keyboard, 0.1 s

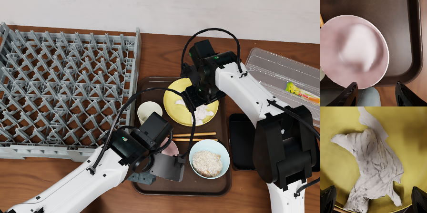R 131 777 415, -8 99 14, 89 1 45, 75. L -19 732 197, 17 97 16, -21 19 -96, 37. Camera 846, 1 89 46, 100 -1 0

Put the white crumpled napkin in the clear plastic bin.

R> f5 s1 L> x1
